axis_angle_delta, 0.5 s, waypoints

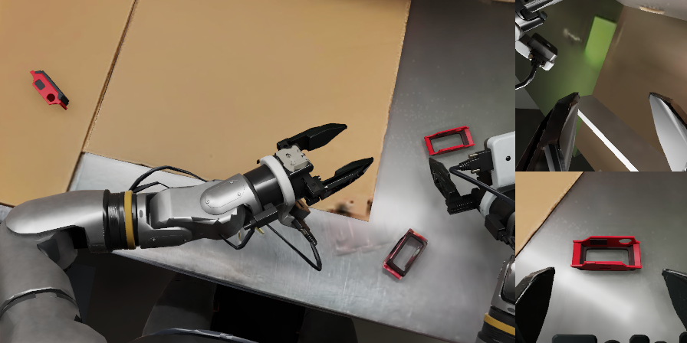R 337 -227 42, 68 33 -65, 43 -90 -1, 82. L 294 -67 125, 63 -77 -11, 70 63 -33, 50. Camera 103 4 721, 23 5 -97, 21 -98 0

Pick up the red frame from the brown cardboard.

right position: 0.0 0.0 0.0
left position: 0.6 -0.7 0.1; rotation: 0.60 -0.78 -0.20 5.0; gripper: 5.0
